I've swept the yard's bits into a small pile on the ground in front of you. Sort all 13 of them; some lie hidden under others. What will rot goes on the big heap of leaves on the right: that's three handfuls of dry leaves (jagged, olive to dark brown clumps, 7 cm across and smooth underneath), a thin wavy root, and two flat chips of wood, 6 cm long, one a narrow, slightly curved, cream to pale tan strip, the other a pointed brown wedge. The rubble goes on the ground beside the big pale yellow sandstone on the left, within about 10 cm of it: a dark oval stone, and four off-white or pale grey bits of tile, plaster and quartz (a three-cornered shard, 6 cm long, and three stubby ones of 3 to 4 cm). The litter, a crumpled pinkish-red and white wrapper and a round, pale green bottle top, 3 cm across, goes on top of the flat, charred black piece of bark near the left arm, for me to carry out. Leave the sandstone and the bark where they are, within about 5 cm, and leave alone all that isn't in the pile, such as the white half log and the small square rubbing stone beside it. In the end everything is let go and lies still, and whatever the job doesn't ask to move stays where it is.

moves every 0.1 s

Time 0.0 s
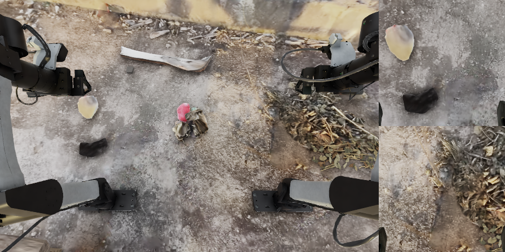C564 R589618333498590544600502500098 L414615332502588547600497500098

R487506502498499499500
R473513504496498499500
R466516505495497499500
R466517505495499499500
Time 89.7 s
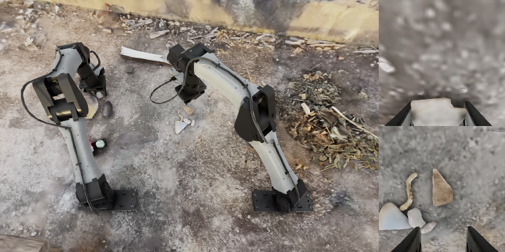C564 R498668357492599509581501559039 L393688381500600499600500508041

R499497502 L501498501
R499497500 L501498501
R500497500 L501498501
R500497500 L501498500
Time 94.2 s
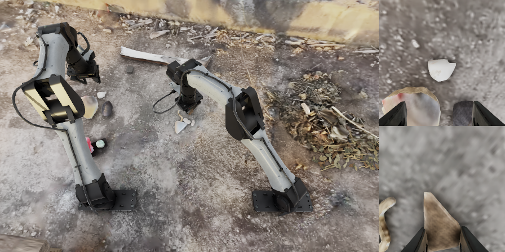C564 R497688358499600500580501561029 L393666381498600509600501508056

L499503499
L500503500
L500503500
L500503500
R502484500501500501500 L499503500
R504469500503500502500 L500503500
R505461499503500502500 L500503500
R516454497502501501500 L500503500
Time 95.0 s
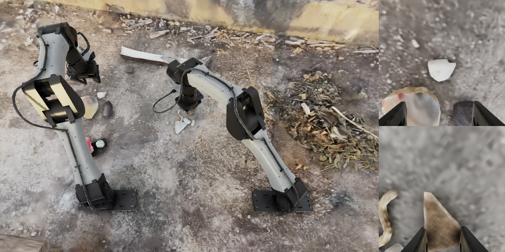C564 R498685357499600500579501561029 L393666381498600509600501508056

R527451496501503500500 L499502500
R532455494500503499500 L500502500
R542466494500504499500 L500502500
R547477494500505500500 L500502500
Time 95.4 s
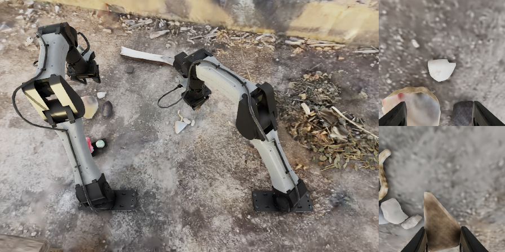C564 R505676354500600499580501560029 L393666381498600509600501508056

R547484493501505500500 L499502500
R542483499504504502500 L509502495499503500500
R539483501505504503500 L520501491499505500500
R538484502506503503500 L527498488500507501500
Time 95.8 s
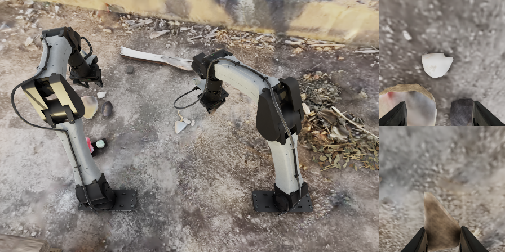C564 R523674349502600495584501555029 L396670378499600503600500506056

R540484501506504503500 L533486491503509502500
R541485500505504503500 L534480494506510502500
R540485500505504502500 L532481494506510502500
R541486500505503502500 L530486492504510502500
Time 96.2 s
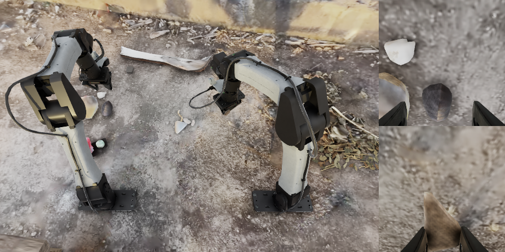C564 R536672347501600496586501550029 L407667374500600504600501496056

R541487498505503502500 L530489491503510501500
R542487497504503501500 L530491490503510501500
R542487498504503501500 L531491488503510501500
R542487498504503501500 L532489489503510501500
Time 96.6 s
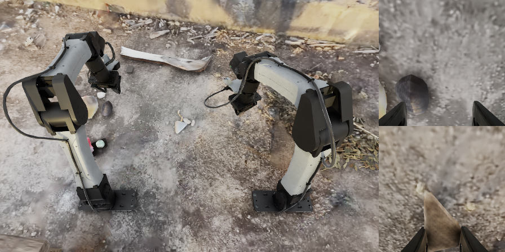C564 R550671344500600497589501546029 L418667369500600502599500486056

R542489496504502501500 L532489490503510501500
R543489495503502500500 L532490490503510501500
R543489495503502500500 L532492487502510501500
R543489495503502500500 L531492487502509501500
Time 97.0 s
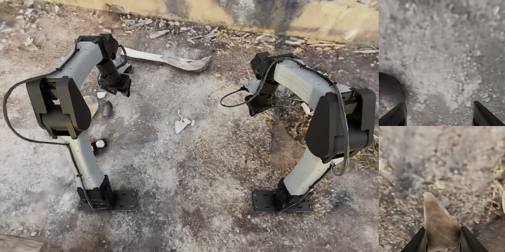C564 R564670342500600497591502542029 L429667365500600502597500475056

R544490493503502500500 L531491487502509501500
R544489493503502500500 L531491487502509501500
R543489493503502500500 L530492487502509501500
R543490493503502499500 L531493486502508501500
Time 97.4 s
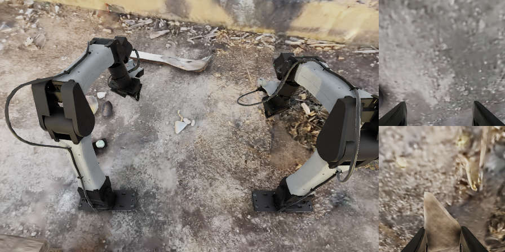C564 R579668339499600498593502538029 L439666360500600501594500465056

R544491492502502499500 L531494486502508501500
R543491491 L531494486502508501500
R544490491502501499500 L531494486502507500500
R544490489501501499500 L531494486502507500500
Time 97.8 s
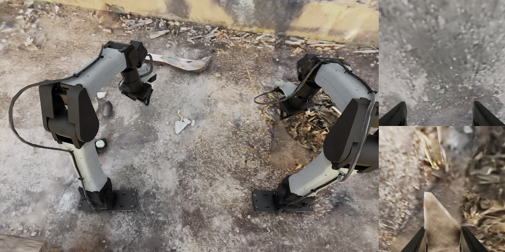C564 R593668337499600498594502534029 L450667355499600500589501455056

R543490488501501499500 L530494486502507500500
R543490488500501499500 L531494486501507500500
R544489489501501499500 L531494486501507500500
R544489490501501498500 L531494485501506500500
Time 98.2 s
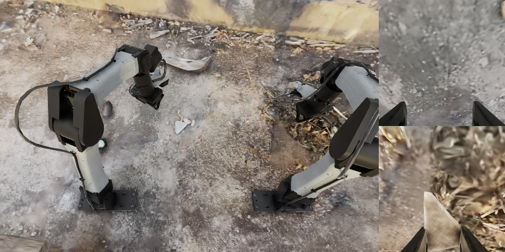C564 R606667333498600498596502529029 L461667351499600500584501446056

R545491492501501498500 L531495484501506500500
R545494492500501498500 L531495484500507500500
R544498492499501499500 L530495484500507500500
R536511493 L530496485500507500500
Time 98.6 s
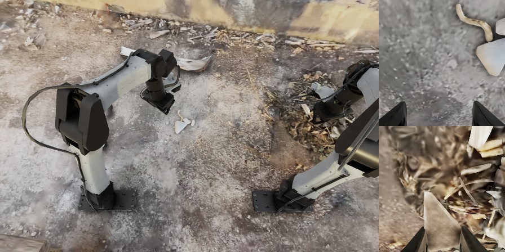C564 R620666330499600500597501526029 L471667346499600500578501438056

R526519496 L529496486499506500500
R519523498 L527496488499505499500
R515523498 L522498491499504500500
R512518499 L518501492498503501500
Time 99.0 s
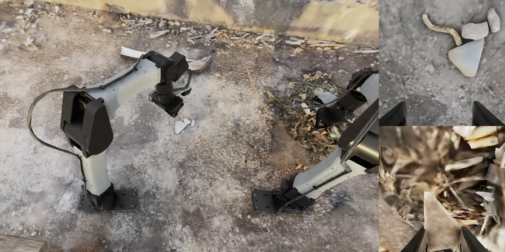C564 R625673329498600499596502527029 L479665342500600501573501432056

R510512500 L515503493
R507508501 L513502494498501501500
R506507499 L511501494498501500500
R505508498 L511500495
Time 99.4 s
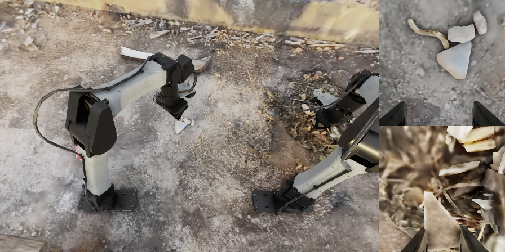C564 R625675329499600500596501528029 L483666340500600501571501430056

R505507498 L510501496499501500500
R505508498 L511501496
R505508498 L511502495498501500500
R504507497 L509502497
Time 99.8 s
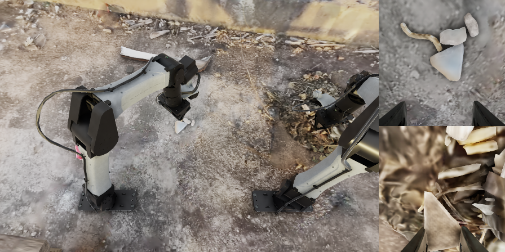C564 R626676329499600500596500528029 L485666339500600501570501429056

R504506497 L506501498
R504504497 L504501498
R504503497 L504501498
R504503497 L503501498
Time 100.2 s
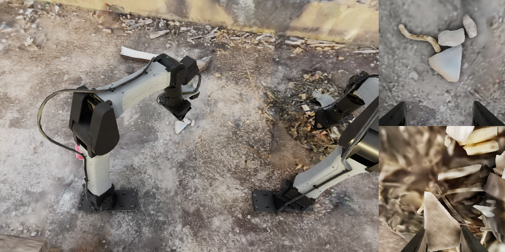C564 R626677330500600500596500528029 L485666339500600501570501428056

R504503496 L504501498
R504503497 L503501498
R503501498 L503501498
L501500498
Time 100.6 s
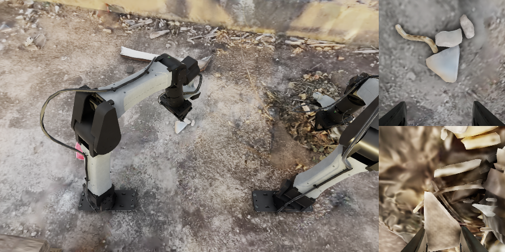C564 R626678329499600499596501527029 L486666339500600499570500429056

hold
hold
hold
hold
R500499500500501500516 L501511501501501500506
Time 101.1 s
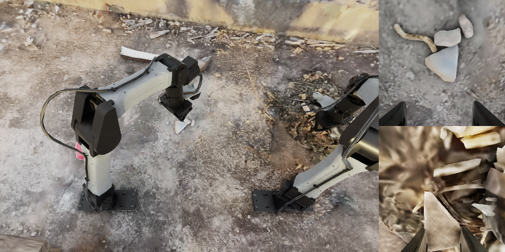C564 R627678329500600499596501527032 L486666339500600499570499429057

R500499500500501500516 L501521501501502500506
R500495501501501500510 L501536501
R500492501 L501546500
R501490501 L502545502501503500500
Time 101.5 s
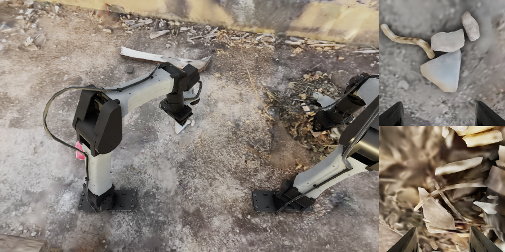C564 R626677328499600498596501527044 L486676338499600497570499429061

R501476501 L503539504502503499500
R500466501 L504531506503502499500
R500460501 L503525505503502499500
R498469499 L502518504503502499500
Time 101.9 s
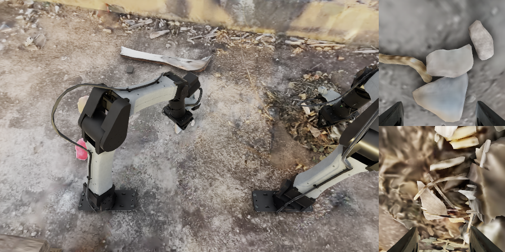C564 R628670330500600499596501527044 L487684339499600498570499428061

R496472496 L500513502
R495474495 L499509501
R497472497 L498507500
R498473498 L497507499
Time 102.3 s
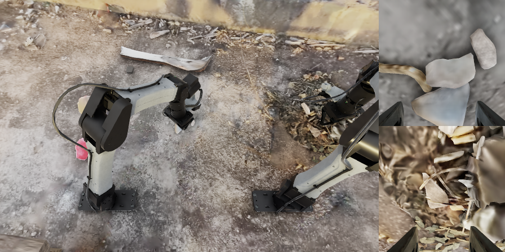C564 R627665329499600497596502527044 L487686339500600500570499428061

R497476498 L497507498
R497478498 L497507498
R498479498 L496507498
R498479499 L496506499
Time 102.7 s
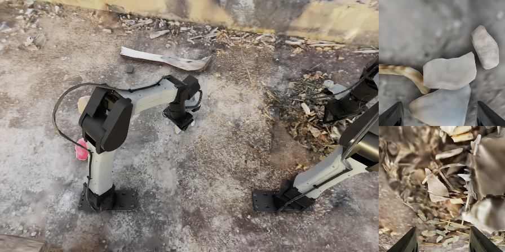C564 R627662329498600497596503527044 L487687339500600499569499428061

R498479499 L498503501
R498481499502500498500 L499502501
R498485499503500498500 L499501501500501500494
R498488499503500498500 L499501500500500501494
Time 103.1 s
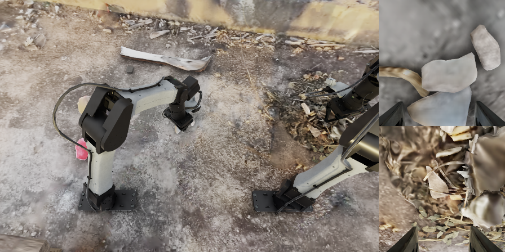C564 R627659329498600497596503527044 L487688339500600500568499427058

R498489499503500498500 L499500500500500501488
R499489500503500498500 L499500500500500501488
R498489500503500498500 L499500500500500500488
R499491500 L499500500500500500488
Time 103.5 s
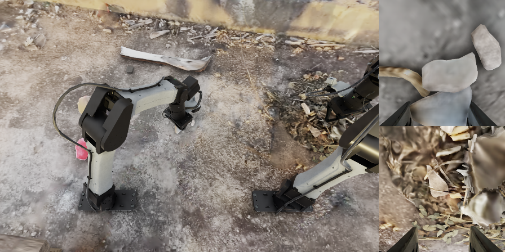C564 R627657329499600498596501527044 L487688339500600500568500427046

R499494500 L499500500500500500494
R499498501 L500500500500500500494
L499500500500500500494
L499500500500500500504
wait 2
R486502503500499501500 L497489497
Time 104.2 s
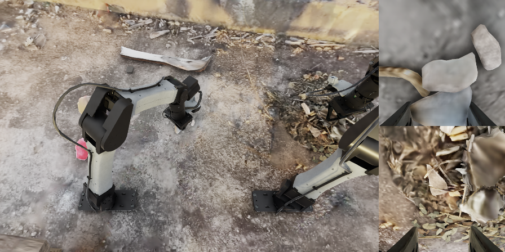C564 R627656329500600499596500527044 L487688339500600500568500427046

R471503506 L494478495
R462504506501498502500 L493471493
R456504507501497502500 L487462494500497500500
R457504507502499502500 L484455498501495499500
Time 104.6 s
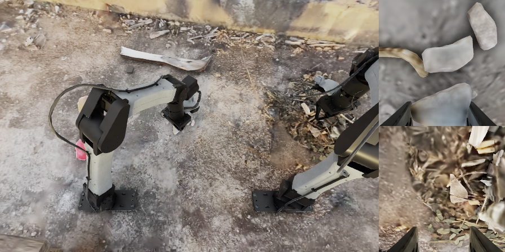C564 R616656330500600499595501531044 L485684336498600497568499427046

R457505509502499502500 L483453500502494498500
R455507509502499503500 L475461504502492498500
R454507509503500503500 L468469506503490498500
R455507509503500503500 L464476505503490498500
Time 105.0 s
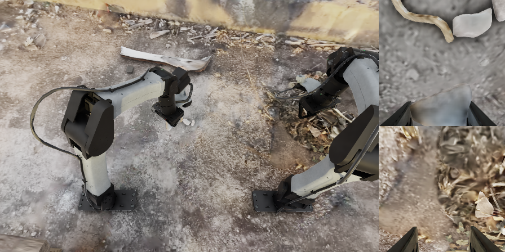C564 R602657333499600500593501536044 L477676337499600498573500432046

R455506509503500503500 L461482502502491499500
R455505510503500503500 L461485502502491499500
R455506509502500503500 L463486503502492498500
R454507508502500503494 L463487504503492498500
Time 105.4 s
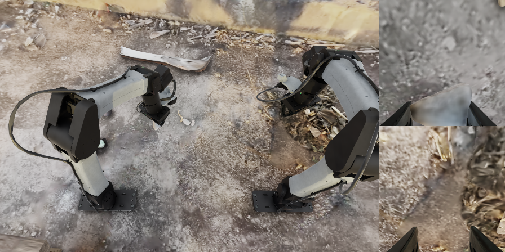C564 R587658335498600501592501540043 L464675337498600496580499440046

R454507508502501503494 L464486505503493498500
R455507508502501503500 L466487506504493498500
R455507508502501503500 L465487506504493498500
R455507509502500503500 L464487506504493498500
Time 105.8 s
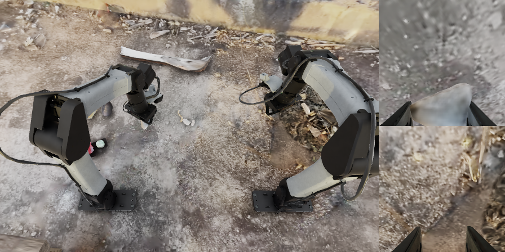C564 R573658337497600503590501543039 L451674338498600495585499448046

R455508509502500503500 L464487506504494498500
R454509511501500503500 L464487506504494498500
R454510513501500503500 L465488505504494498500
R455510515501500503500 L465488505504494498500
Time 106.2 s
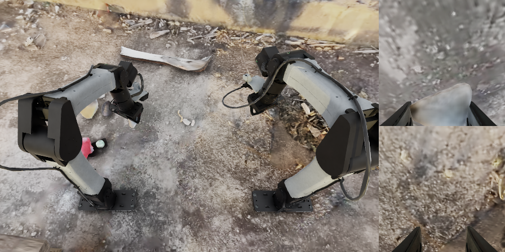C564 R559660338496600504589502546039 L439674339499600495589499455046

R454509515502500504494 L465488505504494499500
R453508515502500503494 L465488506504494499500
R453508514502500503500 L465489505504494499500
R452508514502500503500 L464488504504493499500
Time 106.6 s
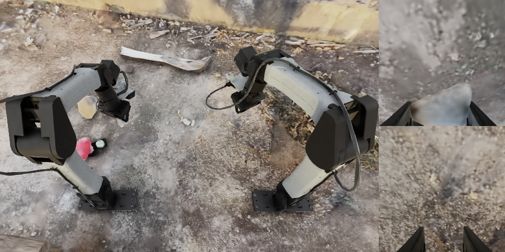C564 R545661341494600506587502549033 L427674340500600495593498463046

R452509514502500503500 L463488504504493499500
R453509514502500503500 L464488505504494500500
R452509514502499502500 L464487506504494500500
R452509513501499502500 L464487507504494500500
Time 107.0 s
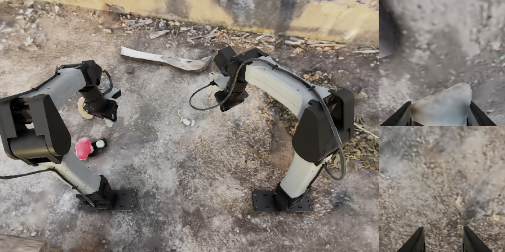C564 R530661344491599508585503552033 L415673340500600496596499471046

R453510513501499502500 L464487509504494500500
R454511511501499501500 L464494508503494500500
R455511510501499501500 L466501507502494500500
R455511509501498500500 L467506506502494500500
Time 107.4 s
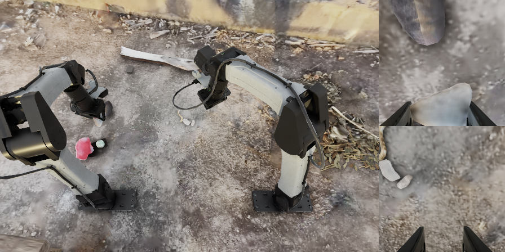C564 R516662347489599510583504555033 L404674340501600496598498479046

R455512509501498500500 L474513509503494500500
R456513509 L481520511504495500500
R458514508500499499500 L488525510504496500500
R473513505 L493519507503498500500
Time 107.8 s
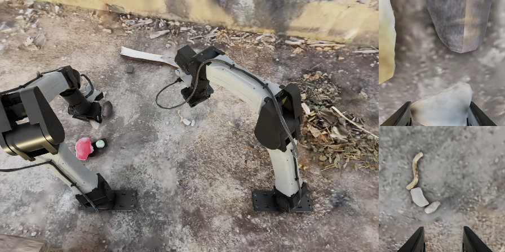C564 R501663350486598511581505558033 L398681341501600496599499484046

R478513503499499498500 L495513506503498500500
R481513503 L496507508504499501500
R478513506 L496506507504499500500
R479515503500499498500 L497506504
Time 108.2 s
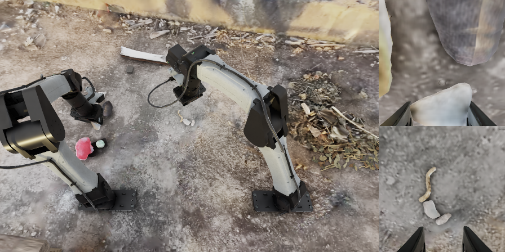C564 R494663352485598512581505559033 L397684342500600497599500484046

R484516501 L497505504
R487515501 L498504503
R488513503 L498504503
R489513503 L498503503
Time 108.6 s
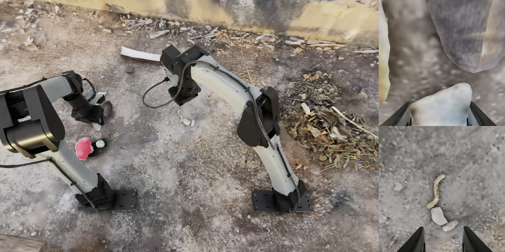C564 R491663352485598512580505560033 L397686342500600498599500484046

R490514501499499498500 L498503503
R489515501 L498503503
R490516500 L499503502
R492515501 L499501502
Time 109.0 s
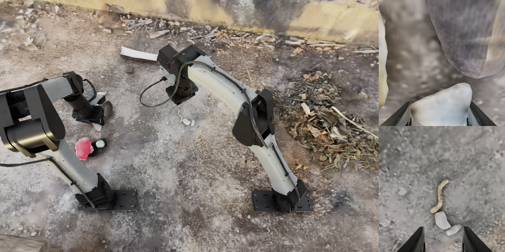C564 R488663353485598512580505560033 L397687342500600498599500484046

R495515499 L499500502
R496514500 L498499502
R495514501 L498499502
R495514501 L499499502
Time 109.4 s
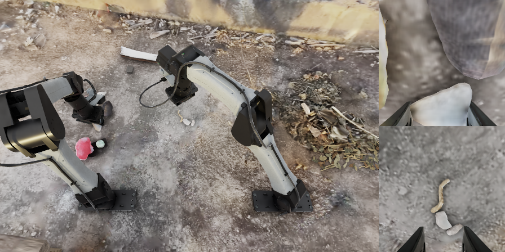C564 R488664352485598511580505560033 L397687342500600498599500484046

R496513500 L499499502
R497508501
R498503502
R499501502 L501499502
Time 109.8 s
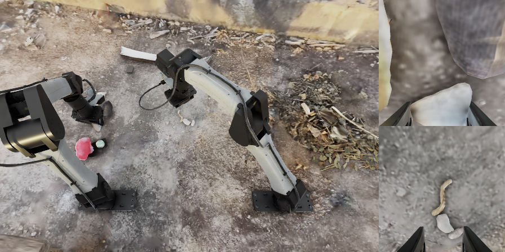C564 R487667352487599510580504560033 L397687342500600498599500485046

R499500502 L501499502
L501499502
hold
hold
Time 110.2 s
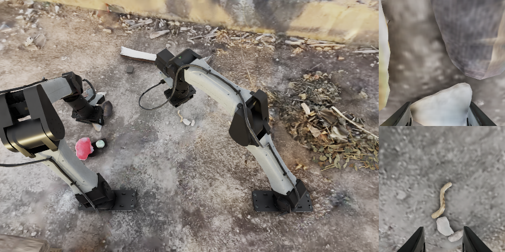C564 R487667353486598511580504560033 L397687342501600499599499485046

hold
hold
hold
hold
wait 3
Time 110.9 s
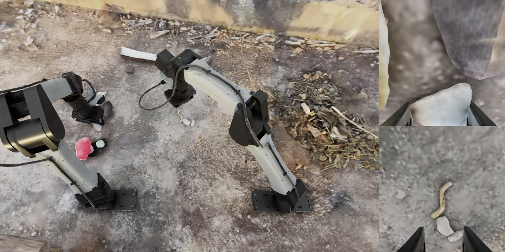C564 R487667352487599511580504560033 L397687342501600499599499485046

R501498500
R500498500
R500498500
R500498500
R500497500
R500508499500500499500 L500500500500500501516
R500519498498500497500 L500500500500500501516
R500532498497500495500 L500497500500500500511
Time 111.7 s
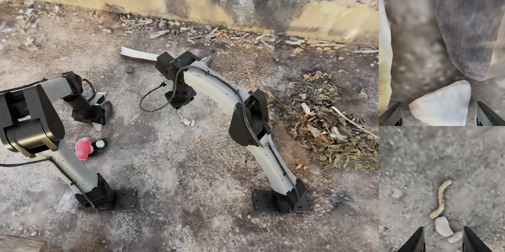C564 R488670352488599510580504560033 L397687342501600499599499485061

R498539499496500494500 L499494499
R498547498495500493500 L499492499
R500549497494500493500 L500478498
R500539498496500495500 L501467498
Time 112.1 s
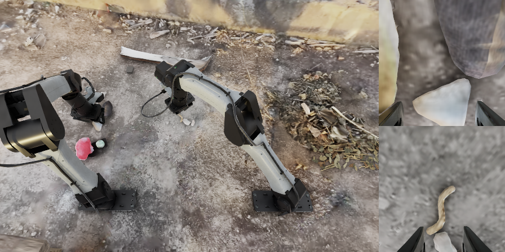C564 R487681351494600505580502560033 L396685343501600499599499485061

R500529499497500496500 L501461497
R500520500498500497500 L502468494
R500517500 L503471490
R499512500 L504475489
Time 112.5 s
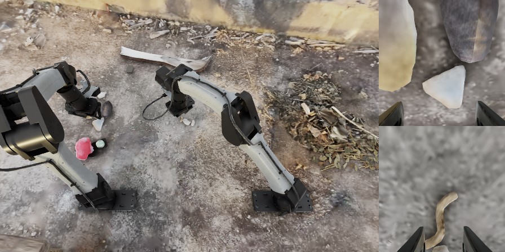C564 R488686351496600503580501560033 L396677344500600500599500485061

R499508501 L503475491
R498507501 L502475493
R499507501 L502477493
R499508500 L503480493
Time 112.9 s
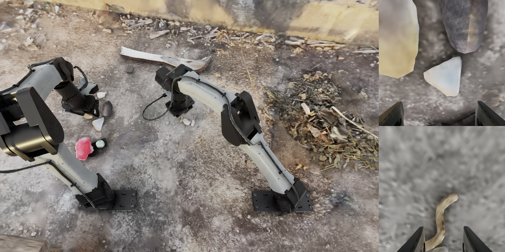C564 R488686351496600503580501560033 L396672344501600499599499485061

R499508500 L503481493
R499508500 L502481494
R499507499 L502480495
R499503500 L502483495
